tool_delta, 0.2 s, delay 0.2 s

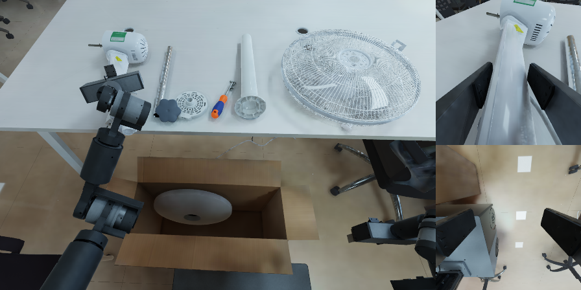R 493 804 92, 0 100 -1, 100 0 -6, 86. L -342 508 554, -31 54 78, 93 2 36, 44. Camera 1331, -1 86 51, 100 1 0

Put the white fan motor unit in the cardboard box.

R500500500 L515496479499504499456
